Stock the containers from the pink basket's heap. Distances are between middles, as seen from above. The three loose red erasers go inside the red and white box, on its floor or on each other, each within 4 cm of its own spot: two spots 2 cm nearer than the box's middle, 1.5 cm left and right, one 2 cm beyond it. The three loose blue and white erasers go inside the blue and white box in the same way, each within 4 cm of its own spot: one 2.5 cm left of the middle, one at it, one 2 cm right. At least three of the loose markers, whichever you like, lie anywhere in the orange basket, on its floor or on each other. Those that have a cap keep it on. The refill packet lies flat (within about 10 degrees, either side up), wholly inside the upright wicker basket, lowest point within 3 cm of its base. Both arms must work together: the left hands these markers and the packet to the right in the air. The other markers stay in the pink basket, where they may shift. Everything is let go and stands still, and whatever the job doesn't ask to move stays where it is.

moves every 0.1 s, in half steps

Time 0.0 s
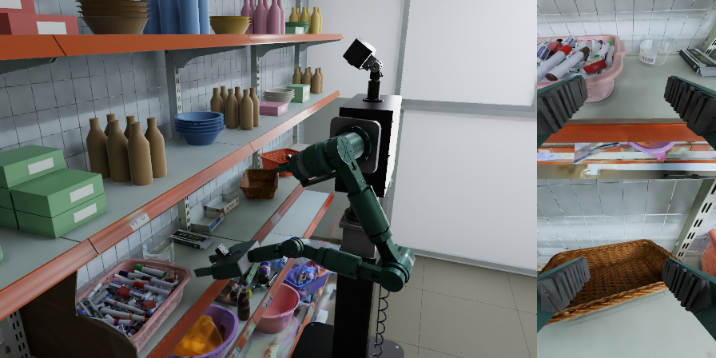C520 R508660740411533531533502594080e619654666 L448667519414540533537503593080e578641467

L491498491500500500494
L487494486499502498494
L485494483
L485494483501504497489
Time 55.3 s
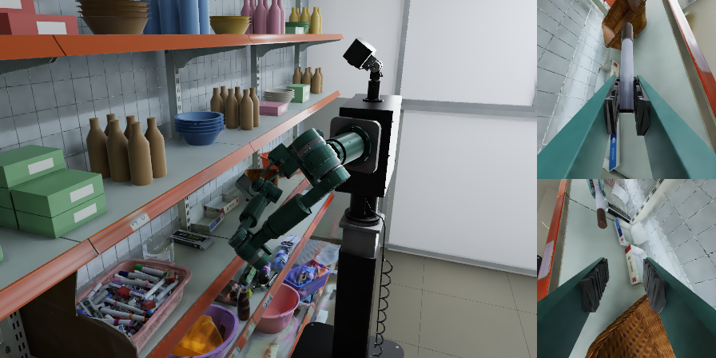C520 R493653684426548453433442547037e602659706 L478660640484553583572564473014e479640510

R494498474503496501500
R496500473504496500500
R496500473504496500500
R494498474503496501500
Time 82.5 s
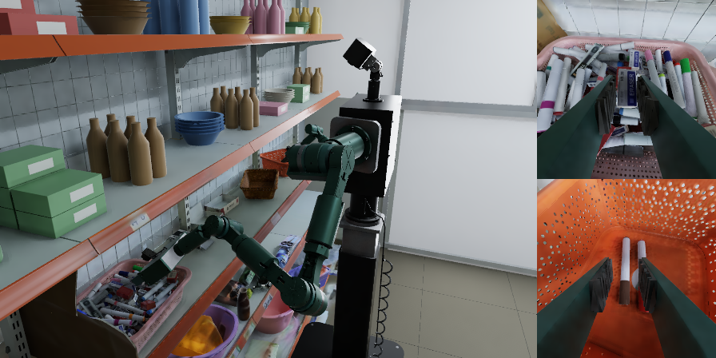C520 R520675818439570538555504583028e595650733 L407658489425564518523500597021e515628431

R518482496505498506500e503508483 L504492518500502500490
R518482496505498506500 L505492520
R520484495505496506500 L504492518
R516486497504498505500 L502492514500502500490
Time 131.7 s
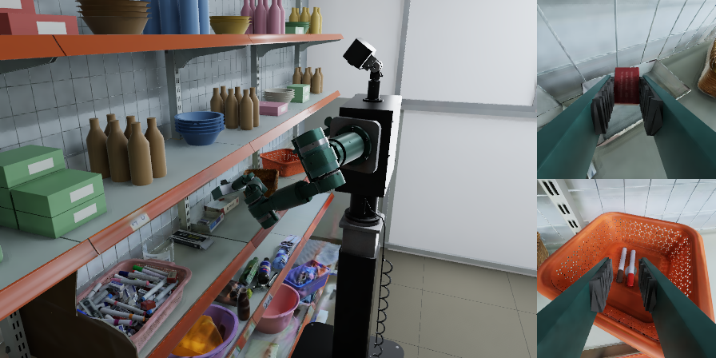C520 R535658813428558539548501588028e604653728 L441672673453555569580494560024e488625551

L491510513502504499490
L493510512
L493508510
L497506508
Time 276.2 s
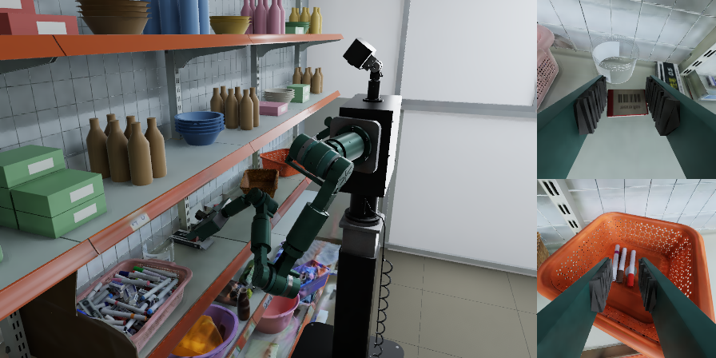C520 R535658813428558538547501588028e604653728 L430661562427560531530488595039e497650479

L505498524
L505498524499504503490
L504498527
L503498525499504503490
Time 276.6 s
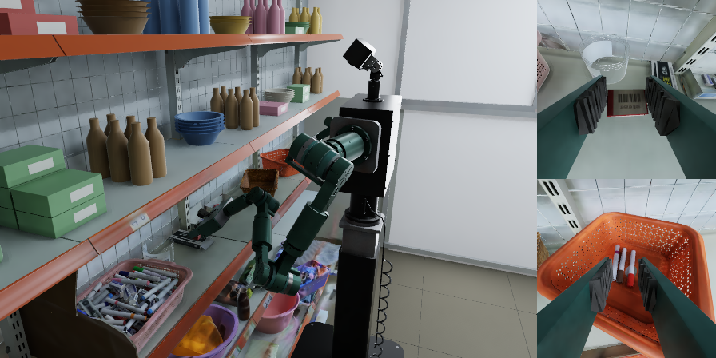C520 R535658813428558538547501588028e604653728 L431662567427560532532489594039e497651483

L504496527
L504498527499504503490
L506498526
L506498526499504503490e510508526
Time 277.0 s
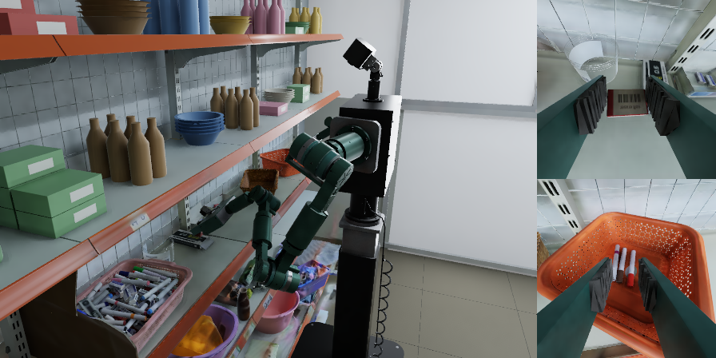C520 R535658813428558538547501588028e604653728 L433662573427559534535490593039e497652487

L503496525e511508524
L505496524500504500490
L506498526498506501490
L504498527
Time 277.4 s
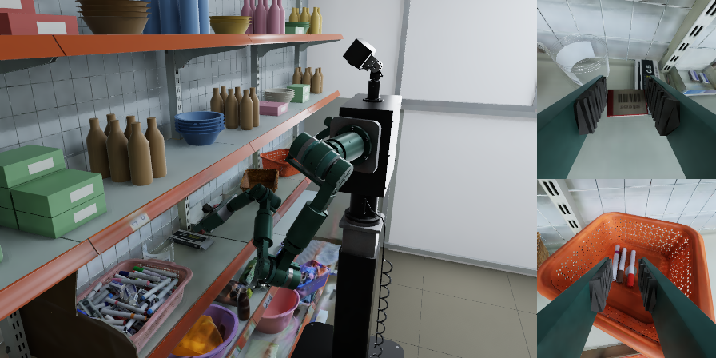C520 R535658813428558538547501588028e604653728 L434662578428560535538491592039e497652492

L504498527499504503490
L505498524
L505498524501504502490
L504496527
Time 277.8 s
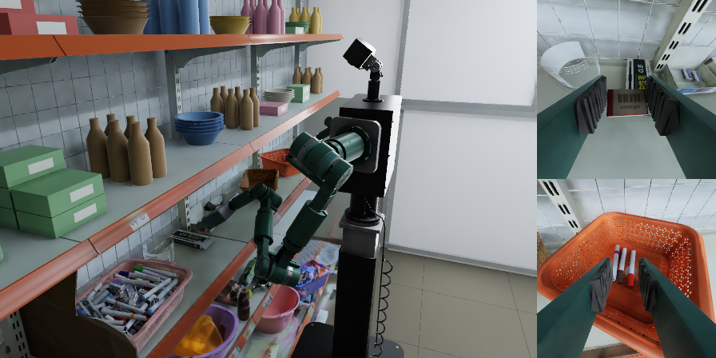C520 R535658813428558538547501588028e604653728 L435662584429559537540491591039e497652496

L504496527499504503490e508504523
L506498528
L506498526499504503490
L503496525
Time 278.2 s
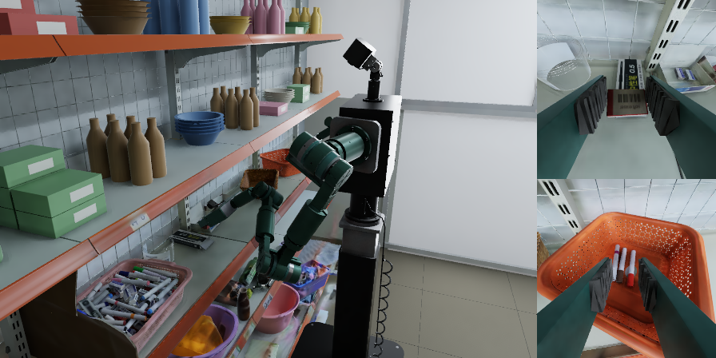C520 R535658813428558538547501588028e604653728 L437663590429559539543492590038e498653500

L504498527501504502490
L506498528501506502490
L506498526
L505496524499504503490
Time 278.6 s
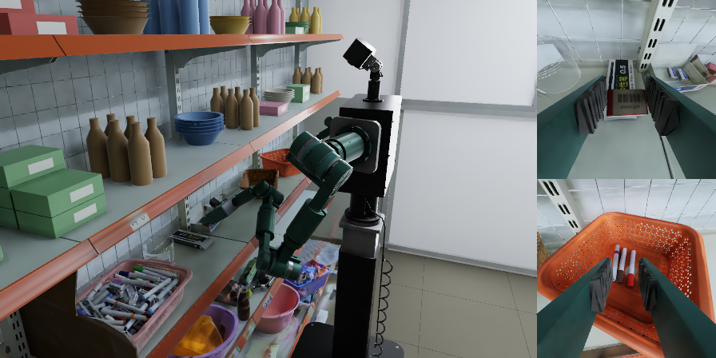C520 R535658813428558538547501588028e604653728 L438663595430559541545492589038e498653504

L506496526
L504498527499504503490
L506498528
L506498526501504502490
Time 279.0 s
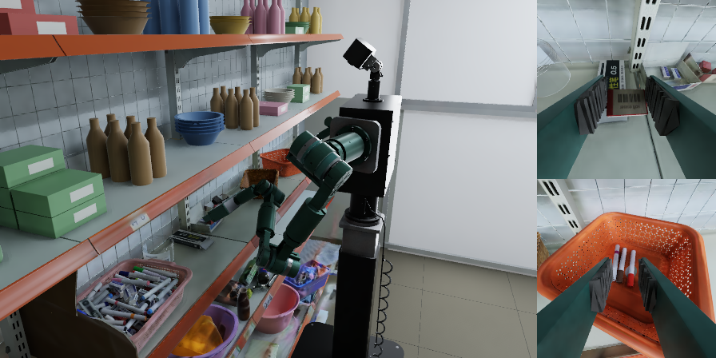C520 R535658813428558538547501588028e604653728 L440663601431558543548493587038e498652507

L505496524501506502490
L505496524
L504498527499504503490
L505498529
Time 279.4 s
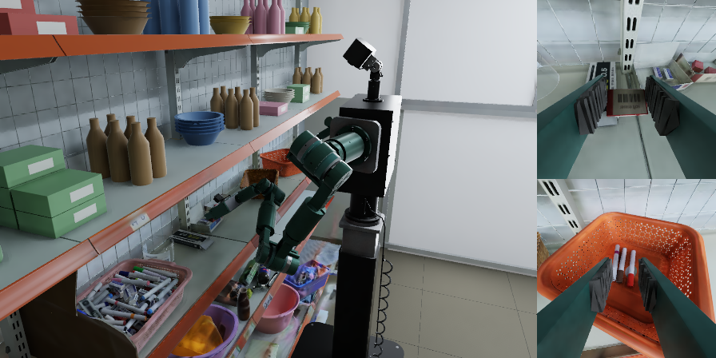C520 R535658813428558538547501588028e604653728 L441664607432558544551494586038e498652511

L506496526499504503490e508500523
L506496526
L506498526501504502490
L506496526499506503490
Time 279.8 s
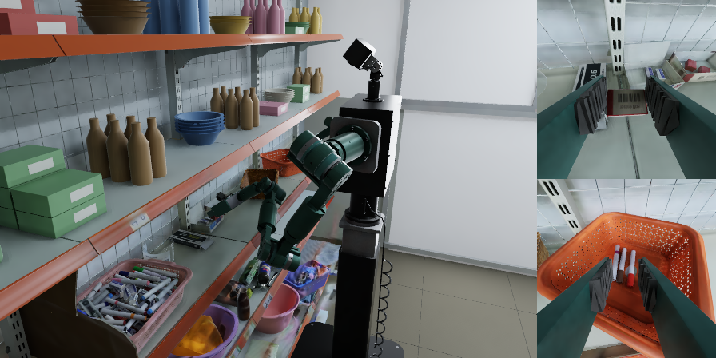C520 R535658813428558538547501588028e604653728 L442664612433557546553494584038e499651514

L506498526
L506498528501504502490
L506496526
L503496525499504503490
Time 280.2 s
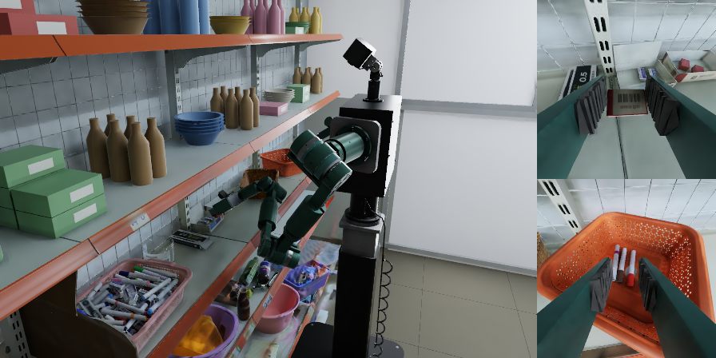C520 R535658813428558538547501588028e604653728 L444664618433557548556495583038e499650518

L506498528
L506498528501504502490
L506496526501506502490
L505496524
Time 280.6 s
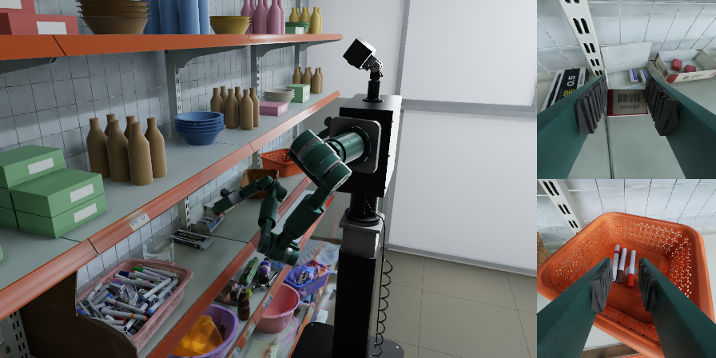C520 R535658813428558538547501588028e604653728 L445664624435557550558495581038e498649521

L506498526499504503490
L506498528
L506498526499504503490
L506496528
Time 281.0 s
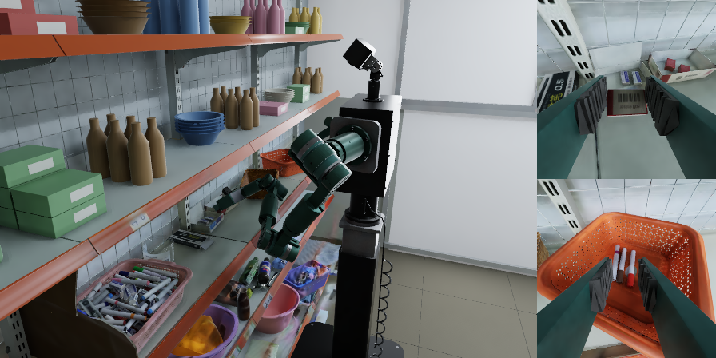C520 R535658813428558538547501588028e604653728 L447665629435557551560497580038e498648525

L506496526501504502490
L506496526
L506498526499504503490
L506496528499506503490
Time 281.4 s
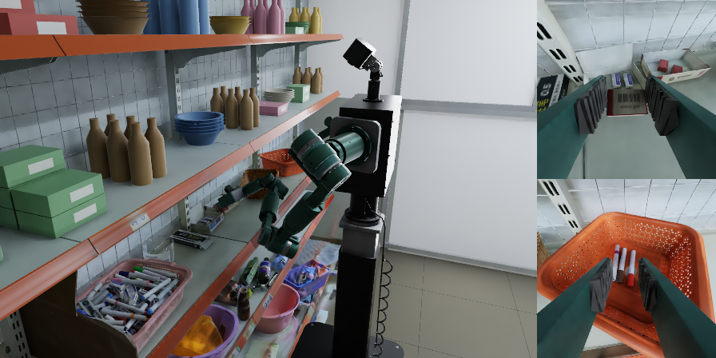C520 R535658813428558538547501588028e604653728 L448665635437556553563497578038e499647529

L505496529
L506496526501504502490
L506496526501506502490e487488510
L506498526e484486514
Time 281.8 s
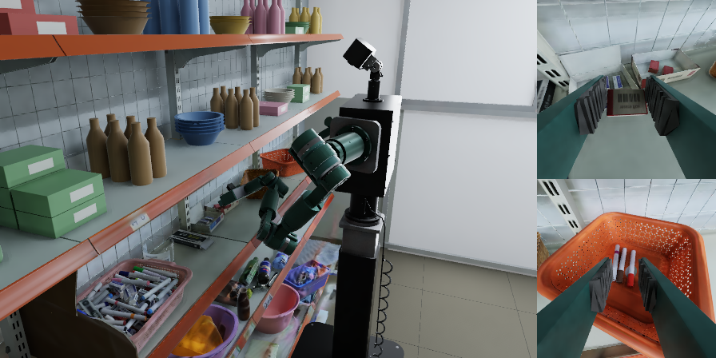C520 R535658813428558538547501588028e604653728 L450665641438556555565497576038e498645532

L506496526499504503490
L506496528
L506498526499504503490
L502496514
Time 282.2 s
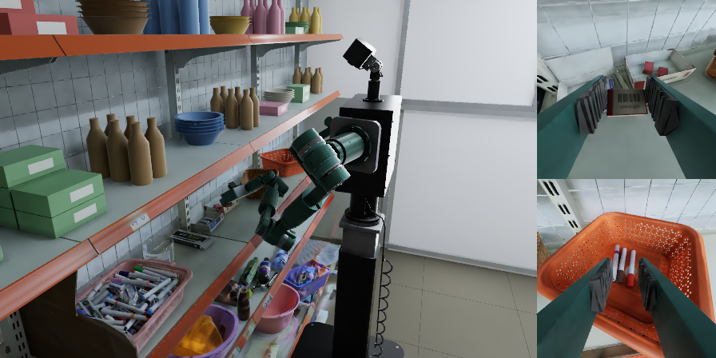C520 R535658813428558538547501588028e604653728 L451665646439556556567498574038e497642536

L501496513
L504498518501504502490e486488509
L505496520e481486507
L501496517
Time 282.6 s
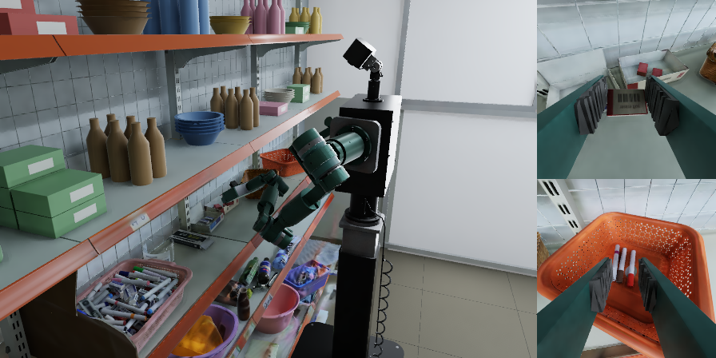C520 R535658813428558538547501588028e604653728 L452665649440556557568498573038e495640537

L502496514499502503490
L502496514
L501496513501504502490
L503496512e486490502
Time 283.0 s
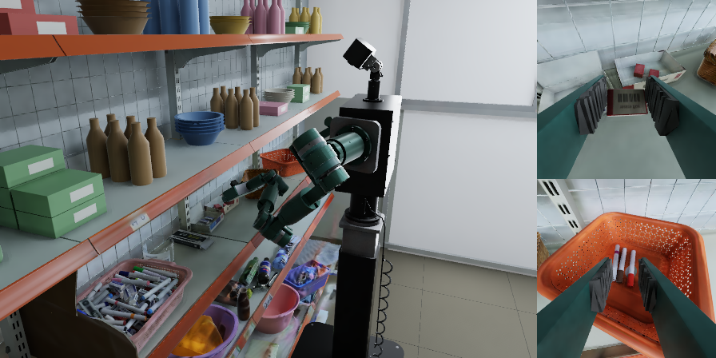C520 R535658813428558538547501588028e604653728 L453665652441556559570498572038e495639539

L501498511e486488507
L499496507
L501496506
L502498508
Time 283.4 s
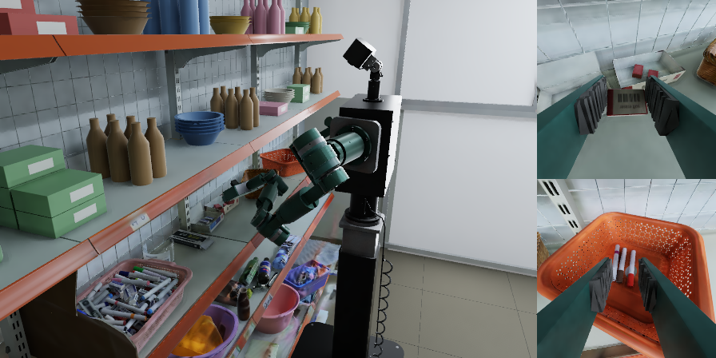C520 R535658813428558538547501588028e604653728 L453665653441555558570499572038e493637540

L501498511501502502490
L501496511e484488503
L502496508e482486504
L502494508499502503490
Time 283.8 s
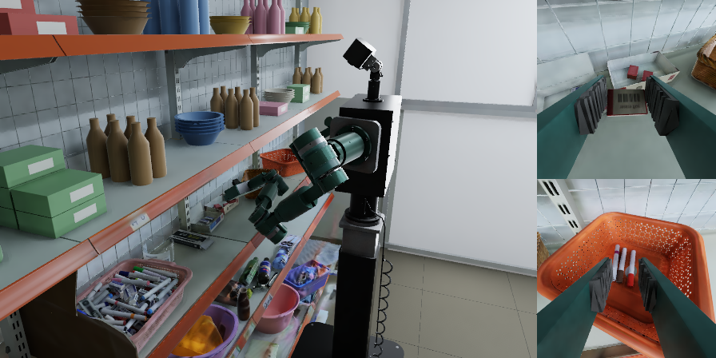C520 R535658813428558538547501588028e604653728 L454665656442555560571499571038e492636542

L500496509
L501498511
L502496510501504502490
L503496507
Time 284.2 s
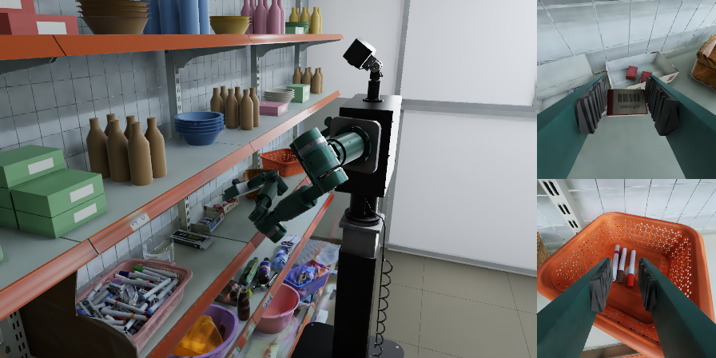C520 R535658813428558538547501588028e604653728 L454665657442555560571499570038e492635542

hold
Le490492502
L498496501e490492502
L496496500
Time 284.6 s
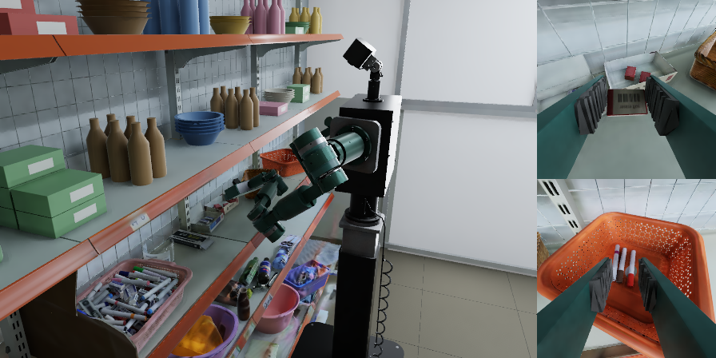C520 R535658813428558538547501588028e604653728 L455665658442555561572499569038e491634543

hold
hold
hold
L494502511500502500490
L490504522503506501490
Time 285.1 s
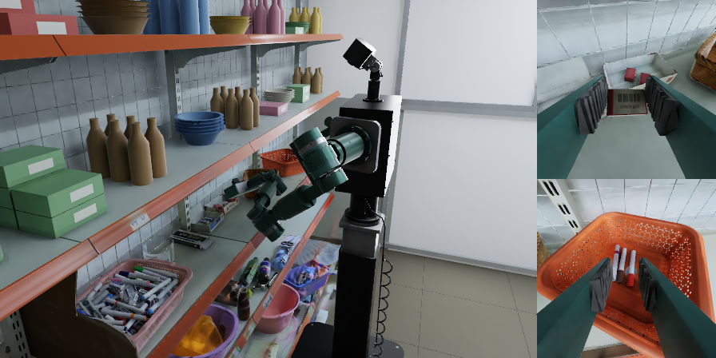C520 R535658813428558538547501588028e604653728 L454665659443554562573499568038e490634543

L490504522503508501490
L489504523503508501490
L487504524504508500490
L487504524504508500490
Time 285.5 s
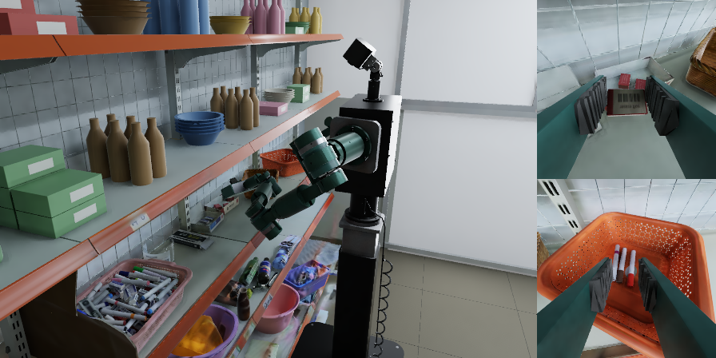C520 R535658813428558538547501588028e604653728 L451666665447552567577497564038e489632544

L488504526504508503490
L490504522504506503490e486484507
L490504522503506501490e486482507
L487506524503508501490
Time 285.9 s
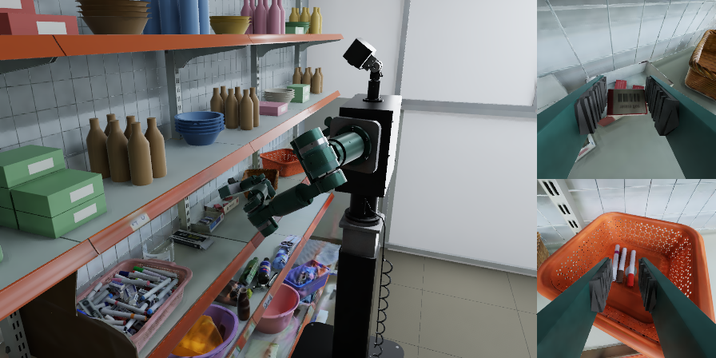C520 R535658813428558538547501588028e604653728 L449667670450550570580497560038e487629545

L487506524504508500490
L489506523504508500490
L490506520503508501490
L491508519502506499490
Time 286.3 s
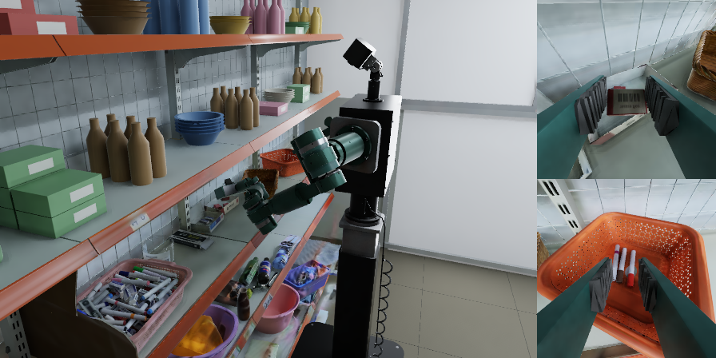C520 R535658813428558538547501588028e604653728 L446669674453548574583496555038e487628547

L493508519502506499490
L493508519503506501490
L492508517503504501490
L495506513502504499490
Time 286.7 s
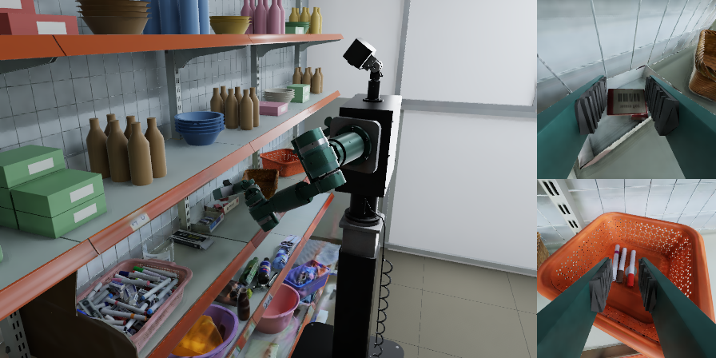C520 R535658813428558538547501588028e604653728 L444671677456547577585495552038e488626550

L495506513502504499490e498488510
L494506511503504501490
L497504508
L498508505
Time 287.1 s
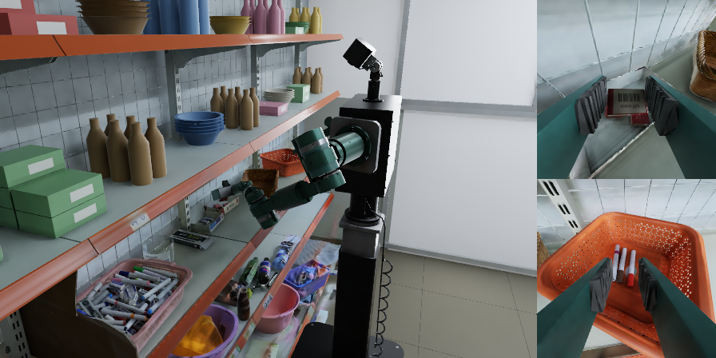C520 R535658813428558538547501588028e604653728 L443673680458546578587495550038e489625552

L498508505500502500490
L498508505
L498508505
L500506504502502499490
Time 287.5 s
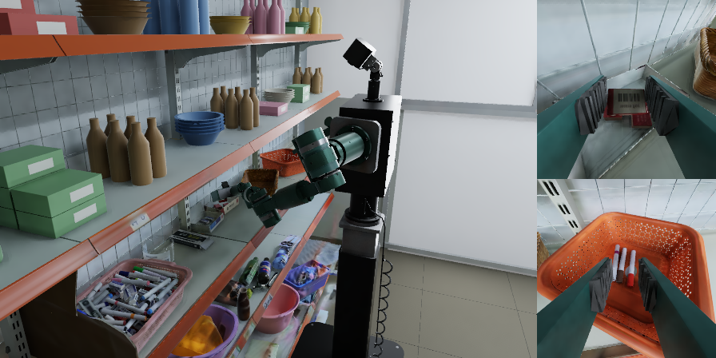C520 R535658813428558538547501588028e604653728 L443674681459546579587495549038e491624554

L499506503e497494504
L497506504e501492506
L497504504
L499506503
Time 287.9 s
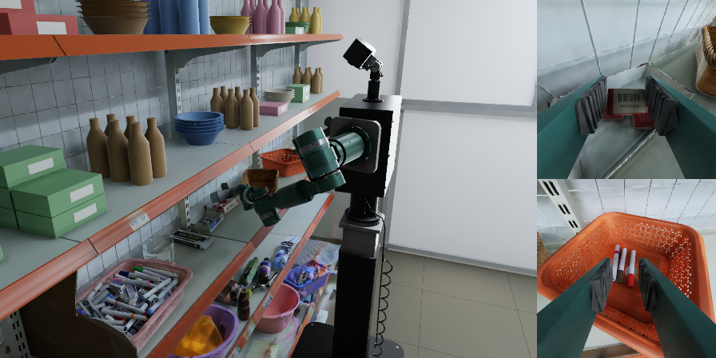C520 R535658813428558538547501588028e604653728 L442676681459545579587495548038e492624555

L501508502
L501508502
L500508500
L502506499500502500490e501500502
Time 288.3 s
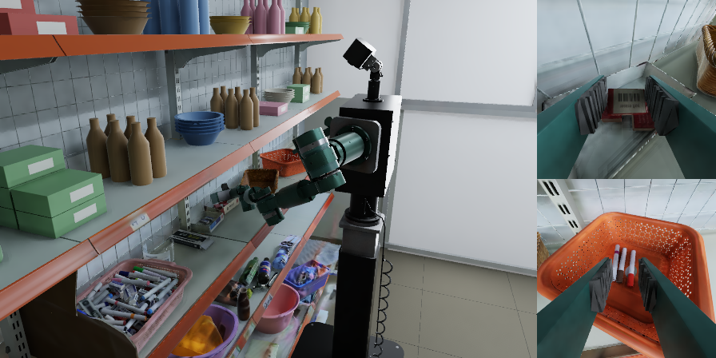C520 R535658813428558538547501588028e604653728 L442677682459545579588494548038e495624557

hold
L498500501500500500514
L498500501500500500510
L500500500500500500507
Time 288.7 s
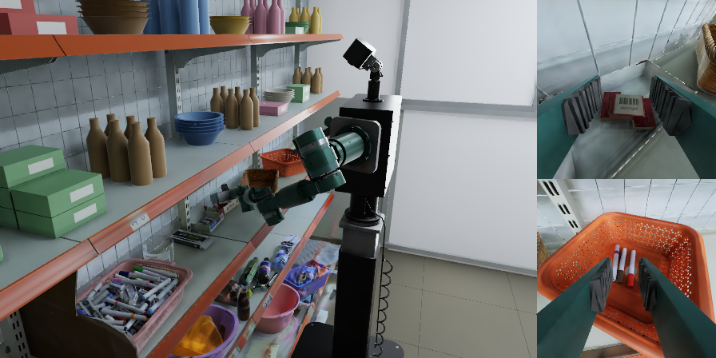C520 R535658813428558538547501588028e604653728 L442677682460545580588494548049e495624557

hold
hold
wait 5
L500488500506500504500
L500476500512500507500
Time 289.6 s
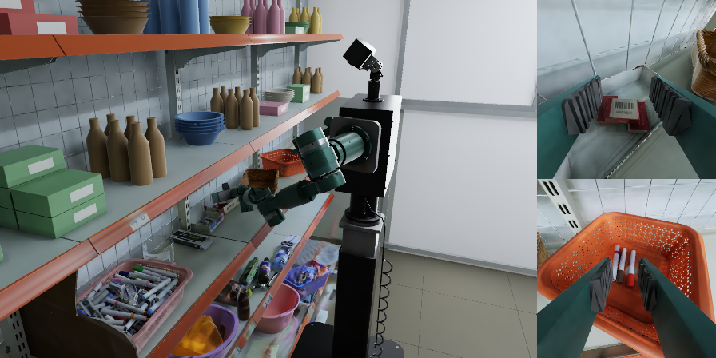C520 R535658813428558538547501588028e604653728 L443675682459541581588494547049e494625555

L505478491511500508500
L508482483508498507500
L506484480509494505500
L503486483507494506500
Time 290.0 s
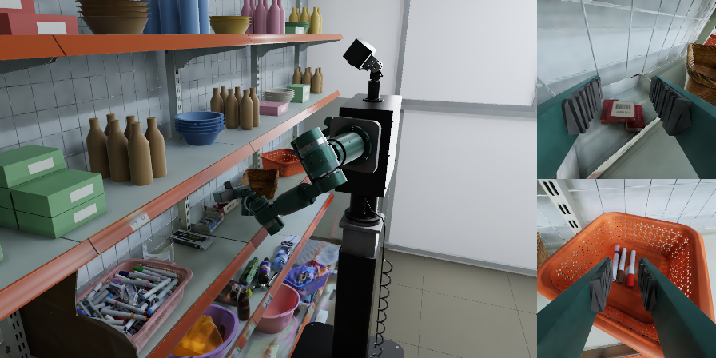C520 R535658813428558538547501588028e604653728 L445671679456534583587495549049e492630548

L506490480504494505500
L509492476504494503500
L508494474504494503500e487512473
L508494474504494505500e489510476
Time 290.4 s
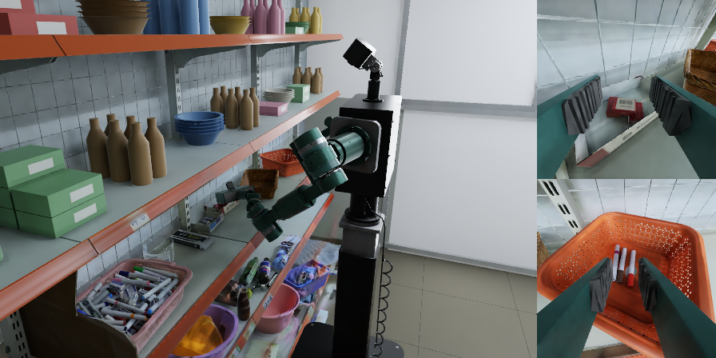C520 R535658813428558538547501588028e604653728 L447668674451529582585495553049e490634543

L508492474503492505500
L511492475502492504500
L511494475504494503500
L505496482
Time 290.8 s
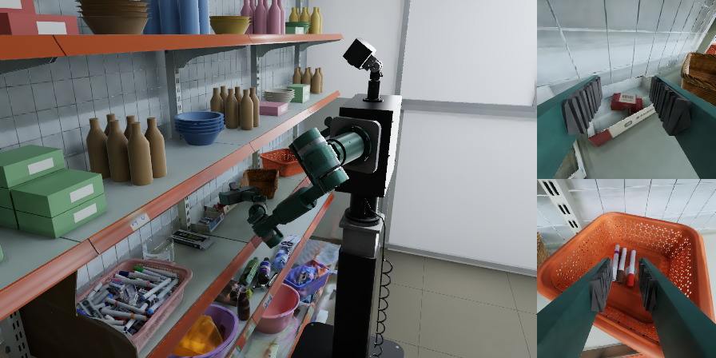C520 R535658813428558538547501588028e604653728 L449667670447526580583496556049e491637539

L505498482501496502500
L509496476501492502500
L510496473501492502500
L510496473502494504500
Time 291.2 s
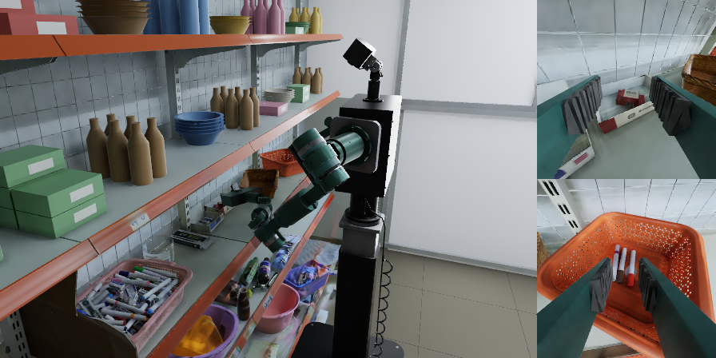C520 R535658813428558538547501588028e604653728 L451666665442525578580497560049e492639536

L510498473502494504500
L508498474499494503500
L508496474499492503500
L507496481
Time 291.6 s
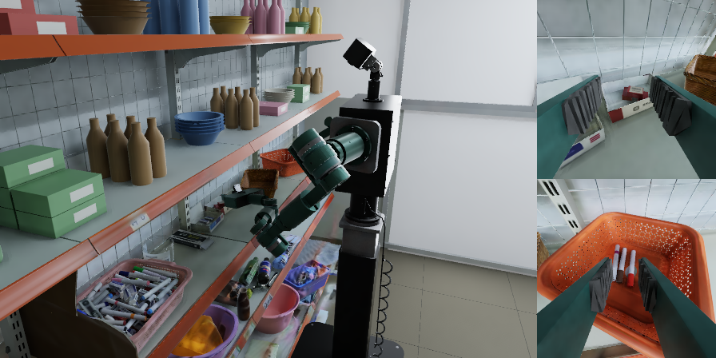C520 R535658813428558538547501588028e604653728 L453665659438523575577498564049e493642532

L504498480501496502500
L502498475
L503498472498496501500
L503498472
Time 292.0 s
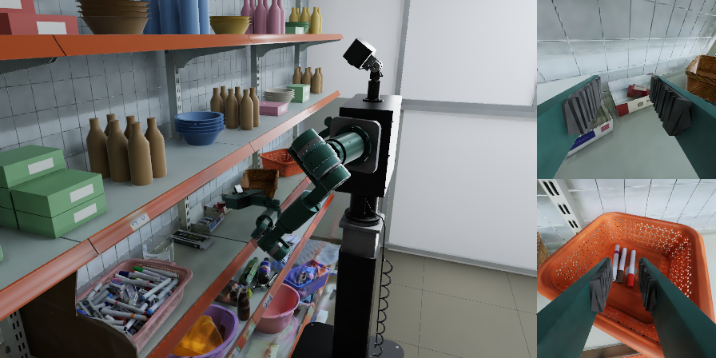C520 R535658813428558538547501588028e604653728 L454664654436522574575499566049e494644529

L503500479500496500500
L496500478497496499500
L494498474
L492498473497498499500
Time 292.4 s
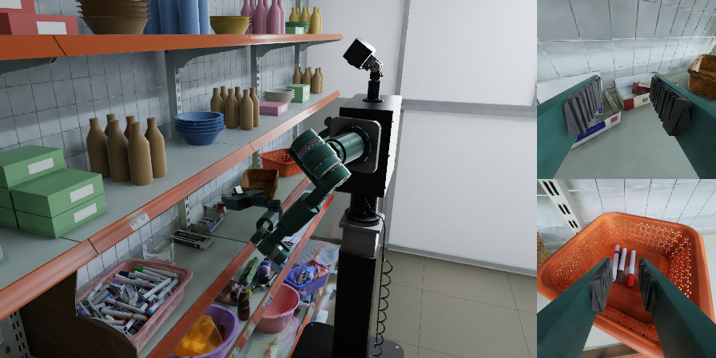C520 R535658813428558538547501588028e604653728 L453664649435524572574500567049e493645525

L491500471495498498500
L494500472
L494500472497500499500
L492500473
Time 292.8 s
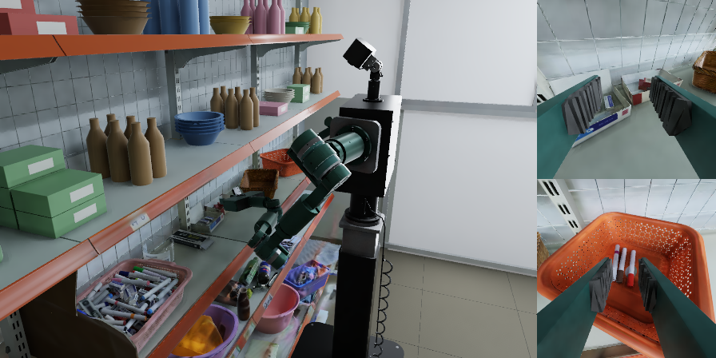C520 R535658813428558538547501588028e604653728 L452663643435526571574501567049e492646520

L490500474496500497500
L490500474
L487500473496500497500
L487502473
